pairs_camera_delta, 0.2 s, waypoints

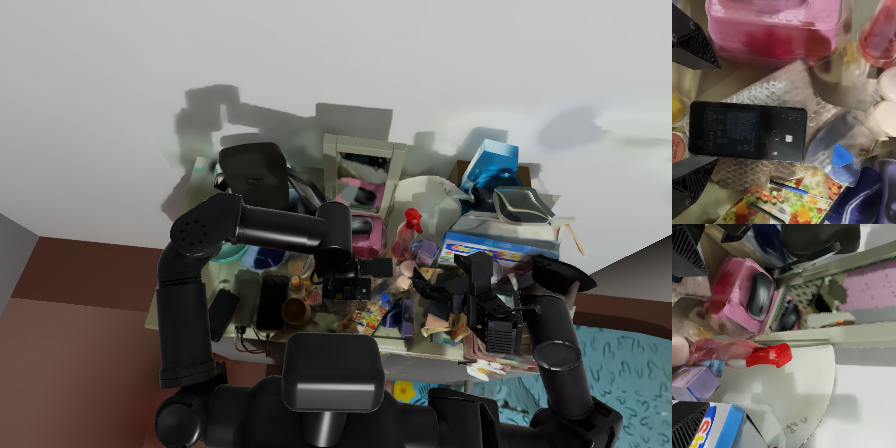R 234 92 923, -29 -42 86, 95 -27 18, 103. L 10 155 1068, 2 27 96, 0 96 -27, 80. Camera 1129, 2 -43 -90

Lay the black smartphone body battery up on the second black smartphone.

R: position x=+0 y=+0 z=+0 rotation rx=+0.1 ry=+0.0 rz=-0.1 | L: position x=+9 y=+27 z=+35 rotation rx=+2.0 ry=-2.1 rz=+3.2 grip=-1
